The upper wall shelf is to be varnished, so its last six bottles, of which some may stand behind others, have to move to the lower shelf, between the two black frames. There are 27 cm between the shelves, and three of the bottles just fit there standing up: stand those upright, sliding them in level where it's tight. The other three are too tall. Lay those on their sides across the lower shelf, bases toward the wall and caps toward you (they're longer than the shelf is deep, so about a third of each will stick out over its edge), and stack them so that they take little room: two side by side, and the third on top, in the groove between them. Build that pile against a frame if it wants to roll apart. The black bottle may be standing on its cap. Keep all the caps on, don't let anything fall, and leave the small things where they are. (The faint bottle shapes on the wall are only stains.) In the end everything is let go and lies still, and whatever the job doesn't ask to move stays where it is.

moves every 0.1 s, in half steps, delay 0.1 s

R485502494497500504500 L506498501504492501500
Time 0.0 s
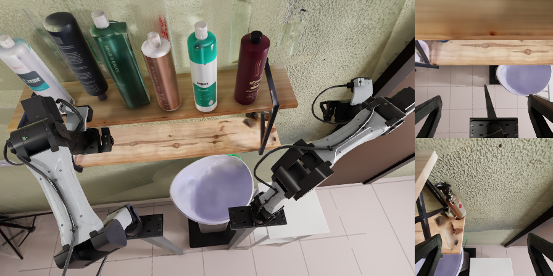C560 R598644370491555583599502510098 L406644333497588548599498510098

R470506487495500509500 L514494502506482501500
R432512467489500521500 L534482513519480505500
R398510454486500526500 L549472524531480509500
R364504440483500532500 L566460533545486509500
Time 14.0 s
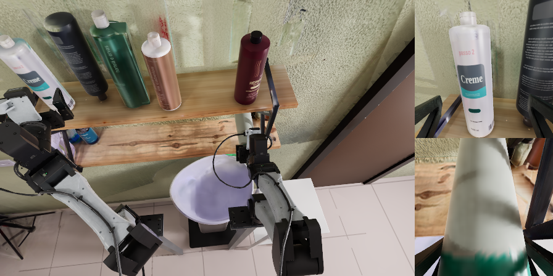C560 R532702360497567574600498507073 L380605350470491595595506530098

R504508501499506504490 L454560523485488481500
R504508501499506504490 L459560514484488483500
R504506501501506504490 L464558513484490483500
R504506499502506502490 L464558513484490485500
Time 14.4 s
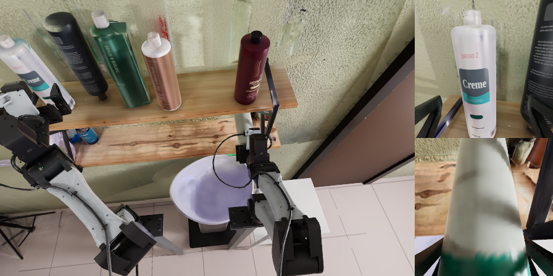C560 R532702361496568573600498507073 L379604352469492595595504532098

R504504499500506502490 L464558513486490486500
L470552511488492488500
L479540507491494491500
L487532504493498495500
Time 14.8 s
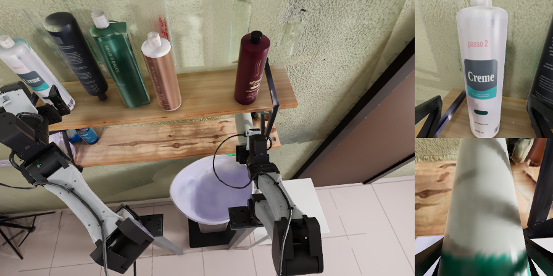C560 R532703360496568573600499505073 L375609354465498594594501535098

L493524503
L498516502
L500510500
L500506500
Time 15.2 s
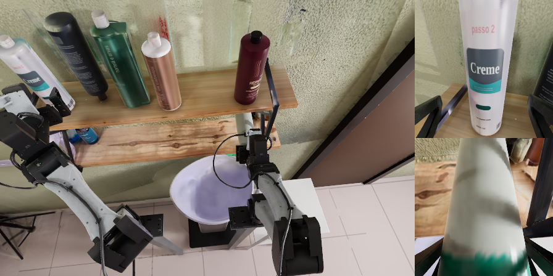C560 R532703360497568574600500504073 L373612355464501593593499536098

hold
hold
hold
hold
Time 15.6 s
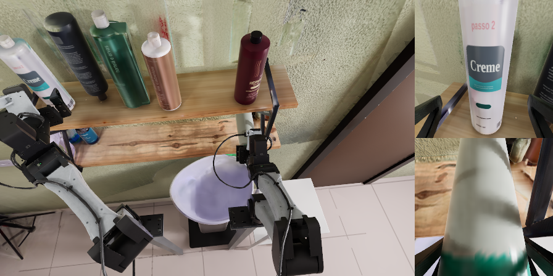C560 R532703360498568574600499504073 L373613355464502593593499536098

R499510504
R499522508
R500530514
R498538512
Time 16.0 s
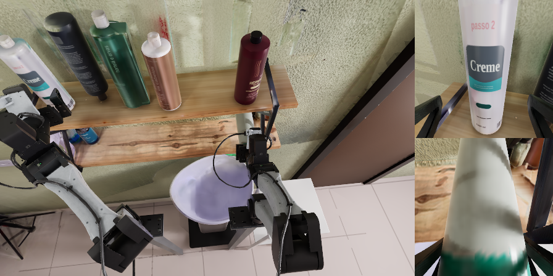C560 R532703363497566575600499504073 L373613355464502593593500536098

R498538510494500499490
R498534510
R499528506498500500490
R500526502
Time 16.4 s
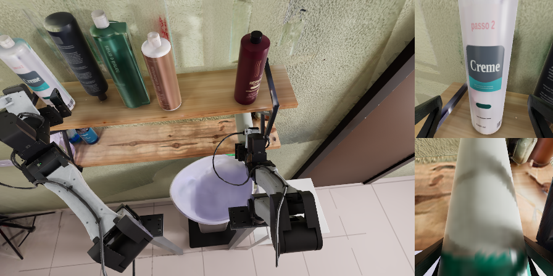C560 R532708366498566575600499504073 L373613355464502593593500536098

R501522496
R499516494
R499512494498500500514
R501510494498500500512
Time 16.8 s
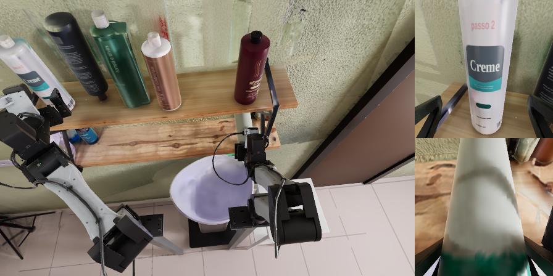C560 R532709367498566575600499504073 L373613355464502593593500536098

R500518488496500501510
R510534477486500496500
R513526472486502496500
R513514470486502496500
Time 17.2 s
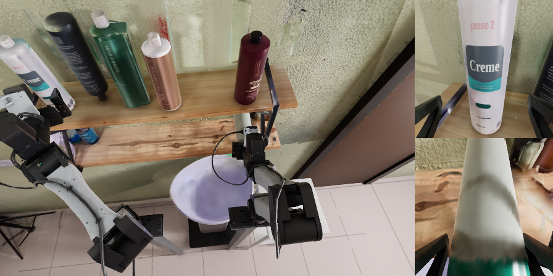C560 R530707368495563578600502505083 L374613355465502594594500535098

R514490464486502496500
R510472461484500496500
R511460453486502496500
R512458447488504496500
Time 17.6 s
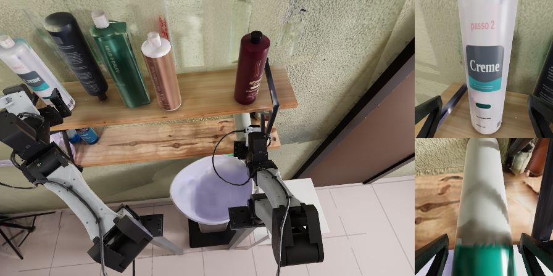C560 R531700365496563578600501504083 L373613355465502594594500535098

R502450438492500499515
R488438435496498501515
R456412447507486505507
R430398459515478506500
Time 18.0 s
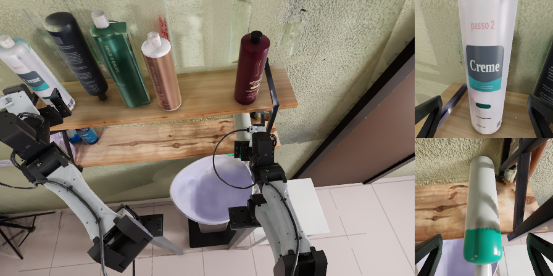C560 R531684357496559581600501505097 L373613355465502594594500535098

R414396468517470507500
R413402476516468502500
R410408480516466499500
R403408485517464497500
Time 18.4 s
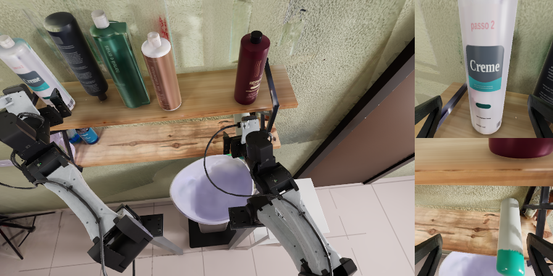C560 R514656353474537589596505526097 L373613355465502594594500535098

R389412495517460497500
R380416502517458495500
R375424509517458493500
R371426512520458491500
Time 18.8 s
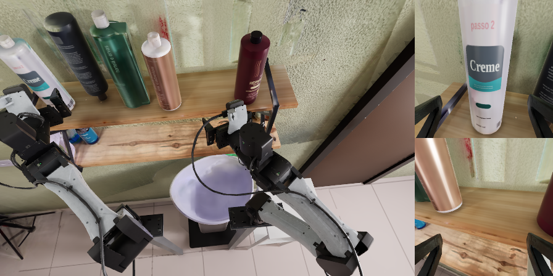C560 R496630351452515587588507547097 L373613355465502594594500535098

R376438517518462491500
R380450518516464490500
R407484524506476489500
R427514529498486488500
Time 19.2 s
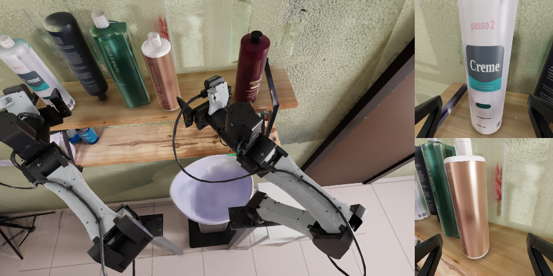C560 R480609355440496580579503561097 L373613355465502594594500535098

R450538521492490485500
R464546513491492482500
R471550506491492482500
R473552504491492482500
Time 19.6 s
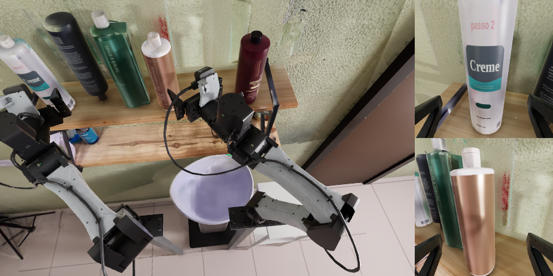C560 R475606358438493578578503562097 L373613355465502594594500535098

R473554506491492482500
R473554506491492482500
R477552505491494482500
R483540503492496487500
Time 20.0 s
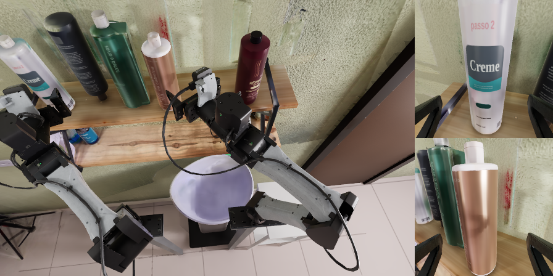C560 R474608358437496577577501564097 L373613355465502594594500535098

R492526501495498493500
R496516499
R498514500
R500514502
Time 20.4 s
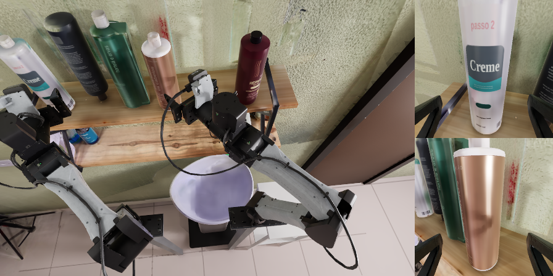C560 R472611358435500576576500565097 L373613355465502594594500535098

R500514502
R500510502
R502506502
hold
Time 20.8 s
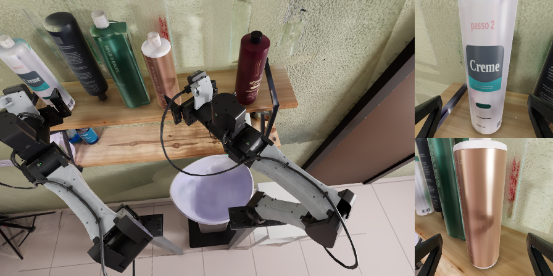C560 R472612358435501576576500565097 L373613355465502594594500535098

hold
hold
hold
R486500512
R472502524498498498500
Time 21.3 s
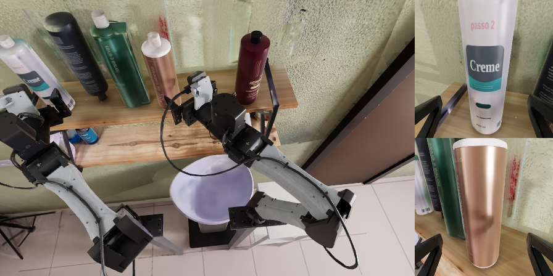C560 R472613359435502576576500565097 L373613355465502594594500535098

R451500543
R441484554
R445460556507498509500
R453454553509498509500
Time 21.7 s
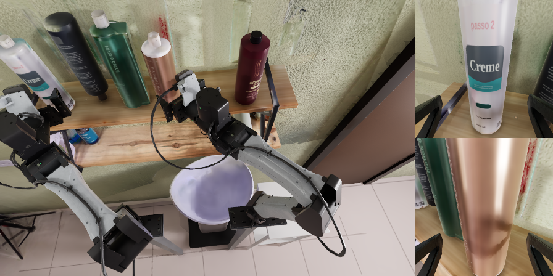C560 R463619366435508575576499566097 L373613355465502594594500535098

R464452547509500509500
R473454546509502509500
R487454530509502509500
R497456518509502509500
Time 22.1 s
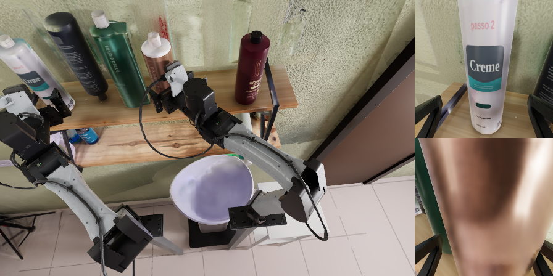C560 R456619373435507575575499566097 L373613355465502594594500535098

R505456507509502509500
R505456507509500509500
R505458507507500507500
R505458507507500507500
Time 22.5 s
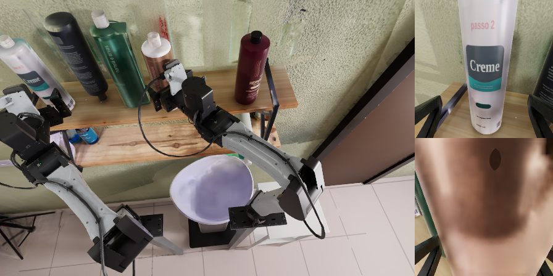C560 R456618374435506576576499565097 L373613355465502594594500535098

R501466504505500507500
R500484502
R500496502
hold
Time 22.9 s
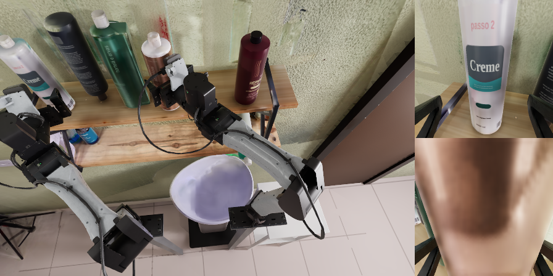C560 R456613374435502576576500565097 L373613355465502594594500535098

hold
hold
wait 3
R500500500500500500460
R500500500500500500460
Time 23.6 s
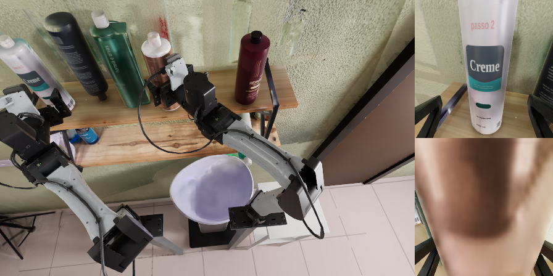C560 R456613375435502576576499565087 L373613355465502594594500535098

R500500500500500500460
R496500497500500500460
R496500497500500500460
R498500498500500500460
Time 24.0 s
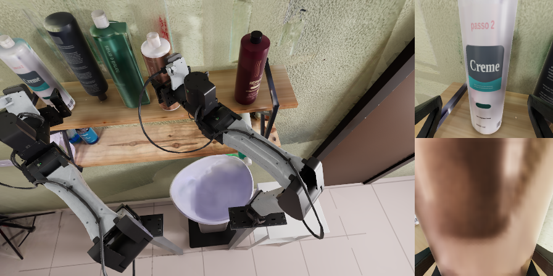C560 R456613375435502576576500565073 L373613355465502594594500535098

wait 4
R507460495505500505490
R512420490511502510490
R527380472514500514490
R544340452517500519490
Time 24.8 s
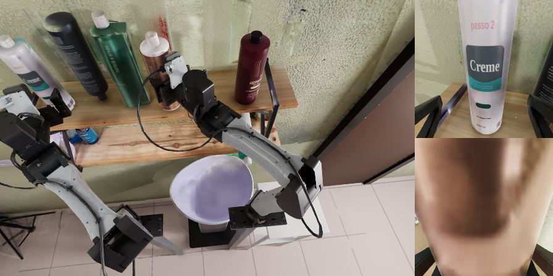C560 R456613375435505576576499565073 L373613355465502594594500535098

R527338405519486521490
R505336363522472528490
R474368326520456529490
R465394308518446529490
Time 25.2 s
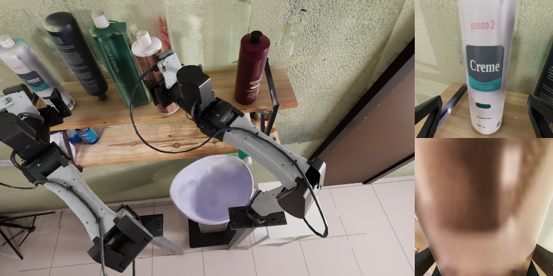C560 R452609366430511570571498571073 L373613355465502594594500535098

R455434321516442527490
R448480340511442522490
R438534379508448515490
R430570406506450511490
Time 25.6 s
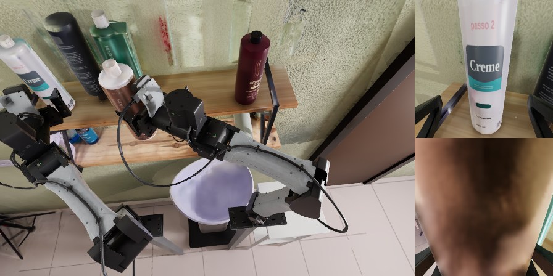C560 R438609340411505545545500589073 L373613355465502594594500535098

R424590429506452511490
R418604439505454507490
R418612441503454505490
R418606439505452507490
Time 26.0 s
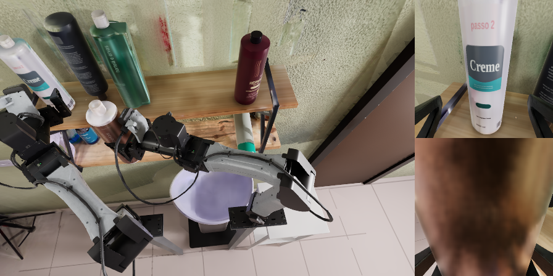C560 R423632331403506524524501597073 L373613355465502594594500535098

R418592441504450511490
R416584444506450513490
R408574453508450513490
R399566460510450514490
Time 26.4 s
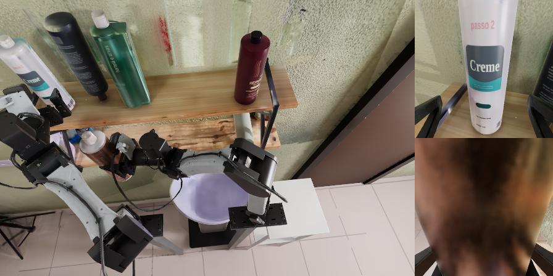C560 R407660326400509502503503600073 L373613355465502594594500535098

R388540479513452520490
R386508494520454529490
R409474514523464534490
R434460532523472534490
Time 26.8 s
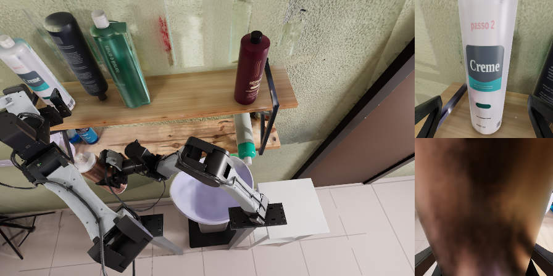C560 R389688324403515481482507598073 L373613355465502594594500535098

R464440549519488533490
R479426559515498531490
R487410543514500528490
R489398521514496528490
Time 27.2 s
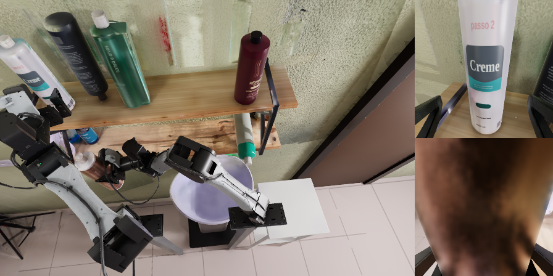C560 R383697331404513477478504597073 L373613355465502594594500535098

R489392504514494528490
R488392498514494528490
R488396498514494526490
R490396500514494526490
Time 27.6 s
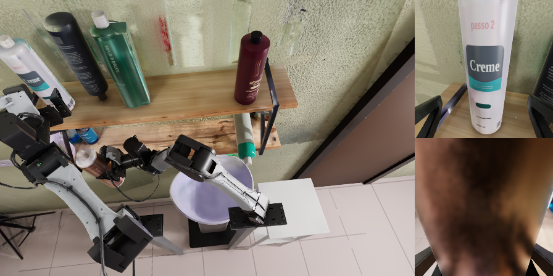C560 R383696333403512478478504598073 L373613355465502594594500535098

R492406499512496524490
R496426497509496518490
R500446498504498511490
R500454500503500509490
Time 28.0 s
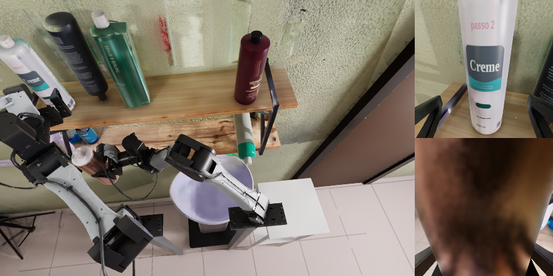C560 R382690333403506475475498597073 L373613355465502594594500535098

R500456502503502507490
R500458502503502507490
R499468504503502505490
R499488504
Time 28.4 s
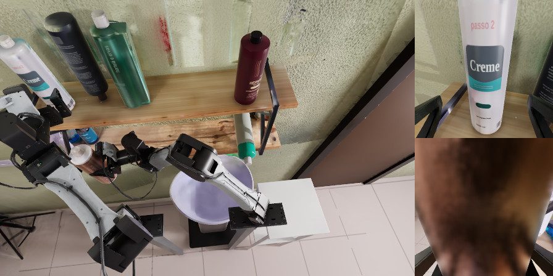C560 R382685332403503475475496597073 L373613355465502594594500535098

R500506502
R500518502
R500520502
R500518502
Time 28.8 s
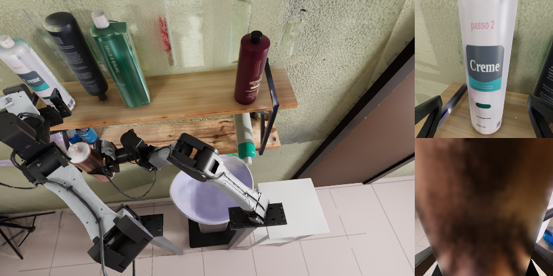C560 R381682333403502475475495597073 L373613355465502594594500535098

R500516502
R500516500
R500514500
R500514502
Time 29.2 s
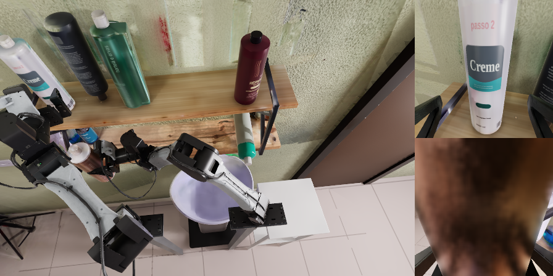C560 R381682333403502475475495597073 L373613355465502594594500535098

R502514502
R498514510498508498490 L490500513500494498500
R495514519498514498490 L480502527500490498500
R491514529498520498490 L472502550500490500500
R492514535498524498490 L473494567500492500500
R492512535498524498490 L472490573
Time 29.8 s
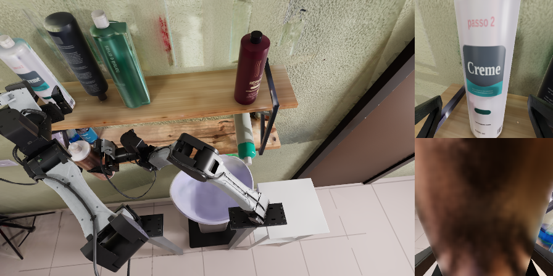C560 R381682335402502481481495598073 L372614360464503593593499536098

R493514533498522498490 L473478567504496503500
R495514530498520498490 L482462552509498507500
R496512526498518500490 L491458545509502507500
R496512526498518500490 L497466530507502505500
